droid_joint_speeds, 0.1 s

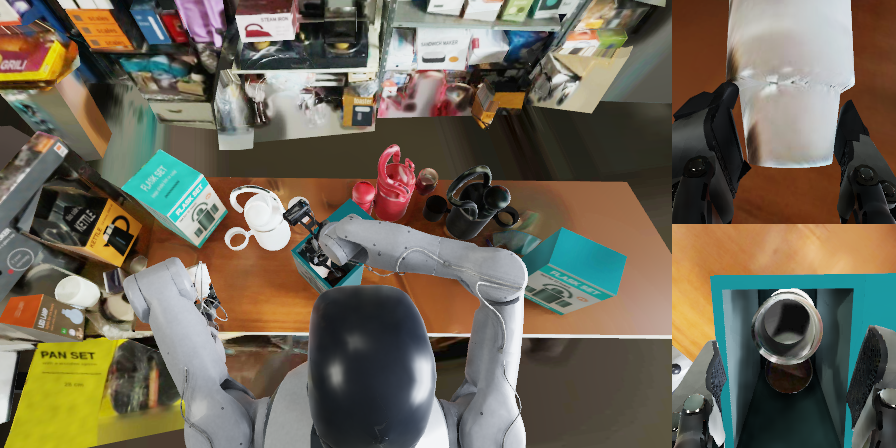R joints 25 -79 -11 -90 19 32 53, 452 100 288, 35 35 -87, 71 -71 1, 78. L joints -26 -61 108 -125 -74 -5 83, 342 461 122, 83 31 -47, 35 -94 0, 53. Camera 54 25 1272, 41 2 -91, 1 -100 -1

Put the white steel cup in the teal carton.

[0.00, 0.00, 0.00, 0.00, 0.00, 0.00, 0.00, 0.36, 0.00, 0.06, -0.01, -0.05, 0.10, 0.10, 0.15, 0.90]
